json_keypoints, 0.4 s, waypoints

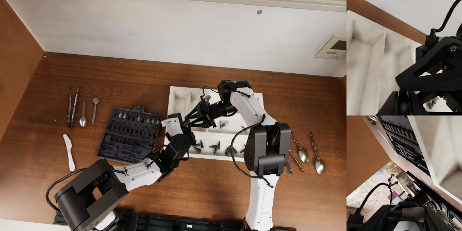R 375 -9 134, -31 86 -40, -41 -51 -76, 34. L 366 -1 132, 90 -26 -36, -2 -84 55, 11. Camera 58 35 845, 43 3 -90, 10 -99 2
{"right": {"points": [412.3, -112.1, 182.9, 385.8, 4.7, 154.8, 363.6, -22.6, 114.0]}, "left": {"points": [258.4, 29.7, 174.8, 365.9, -14.0, 140.6, 366.6, 12.0, 123.7]}}

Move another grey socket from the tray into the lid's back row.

{"right": {"points": [412.5, -112.1, 183.0, 389.0, 8.5, 160.7, 360.7, -26.4, 108.5]}, "left": {"points": [258.5, 29.7, 174.9, 366.0, -11.4, 138.9, 366.6, 9.3, 125.4]}}
